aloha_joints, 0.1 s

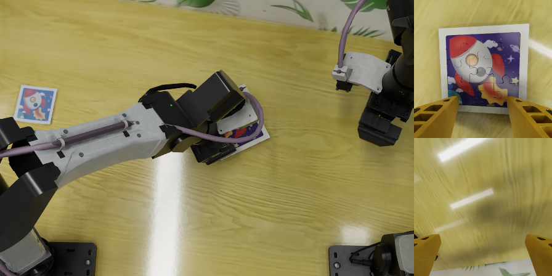R joints 6 88 71 -73 1 -60, 259 -285 120, -2 -1 -100, 91 -41 -1, 93. L joints -53 105 63 -26 -1 12, 243 -6 27, 24 -29 -93, -89 -44 -9, 56. Camera -6 -9 857, 27 2 -96, 1 -100 -2
[-0.922, 1.830, 1.095, -0.458, -0.011, 0.209, 0.59, 0.102, 1.544, 1.233, -1.280, 0.010, -1.042, 0.99]

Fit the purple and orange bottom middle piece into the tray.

[-0.921, 1.830, 1.101, -0.457, -0.012, 0.208, 0.59, 0.102, 1.544, 1.233, -1.280, 0.010, -1.042, 1.00]
